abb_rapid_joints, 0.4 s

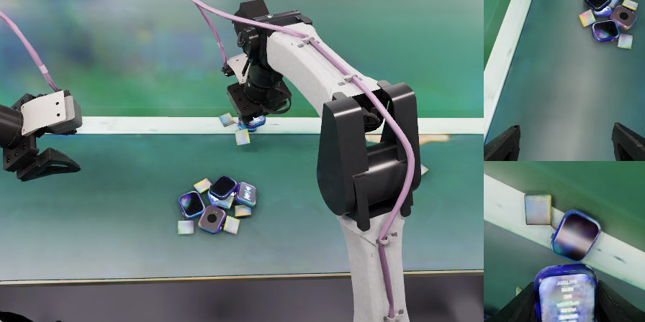R joints 18 134 115 -62 -1 -9, 467 -77 74, 15 6 -99, 45 -90 1, 40. L joints 17 104 81 -69 37 94, 342 231 150, 15 -59 -79, -97 -24 -1, 67. Camera -7 2 715, 50 -7 -86, -4 -100 6
T_ROB_R: MoveAbsJ [17.9,133.8,115.3,-62.4,-1.0,-8.6], vmax, fine, tool0;
T_ROB_R: g_MoveTo 39.9;
T_ROB_L: MoveAbsJ [17.2,104.4,81.1,-68.9,37.5,94.4], vmax, fine, tool0;
T_ROB_L: g_MoveTo 67.2;

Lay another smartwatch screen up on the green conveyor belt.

T_ROB_R: MoveAbsJ [9.4,149.0,136.1,-59.2,6.9,7.7], vmax, fine, tool0;
T_ROB_R: g_MoveTo 30.2;
T_ROB_L: g_MoveTo 67.9;
